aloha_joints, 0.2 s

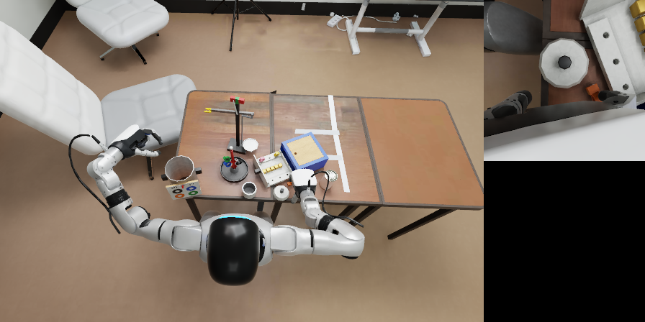R joints 7 -92 49 -39 -8 36 -12, 270 -220 35, 2 26 -97, 100 3 3, 82, tips -20 86 175, -20 184 178, -20 111 95, -39 113 88, -57 125 83. L joints -15 71 22 26 -7 -2 -72, 319 288 264, 4 -77 -64, 100 2 4, 27, tips 5 115 170, 5 154 172, 13 112 98, 34 115 95, 53 125 92. Camera -173 -20 1067, 49 1 -87, 4 -100 0
[-0.255, 1.234, 0.381, 0.460, -0.118, -0.040, -1.248, 0.26, 0.005, 0.115, 0.170, 0.005, 0.154, 0.172, 0.013, 0.112, 0.098, 0.034, 0.115, 0.095, 0.053, 0.125, 0.092, 0.119, -1.598, 0.852, -0.676, -0.137, 0.632, -0.205, 0.78, -0.020, 0.086, 0.175, -0.020, 0.184, 0.178, -0.020, 0.111, 0.095, -0.039, 0.113, 0.088, -0.057, 0.125, 0.083]

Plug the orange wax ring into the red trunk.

[-0.255, 1.234, 0.381, 0.460, -0.118, -0.040, -1.248, 0.29, 0.005, 0.115, 0.170, 0.005, 0.154, 0.172, 0.013, 0.112, 0.098, 0.034, 0.115, 0.095, 0.053, 0.125, 0.092, 0.149, -1.624, 0.848, -0.691, -0.106, 0.623, -0.230, 0.85, -0.020, 0.087, 0.175, -0.020, 0.183, 0.178, -0.020, 0.111, 0.095, -0.039, 0.113, 0.088, -0.057, 0.125, 0.083]
